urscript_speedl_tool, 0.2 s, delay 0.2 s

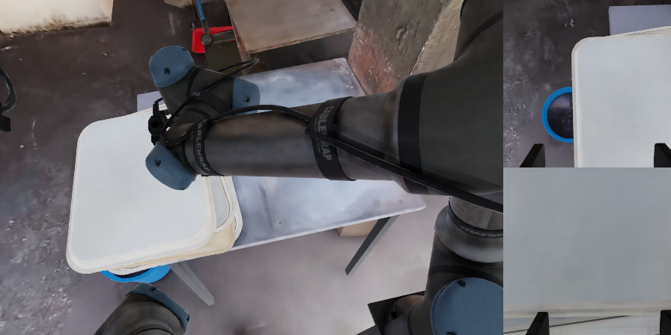R -157 612 454, -1 100 7, -20 -7 98, 88. L -434 307 300, -7 89 46, 99 -1 17, 88. Camera 723, -6 82 57, 100 7 0

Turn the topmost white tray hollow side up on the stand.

speedl(in_tool([0.049, 0.005, -0.007, 0.00, 0.00, 0.04]), a=5) # right
rq_move(0) # right
speedl(in_tool([0.000, 0.000, 0.000, 0.00, 0.00, 0.00]), a=5) # left
rq_move(0) # left
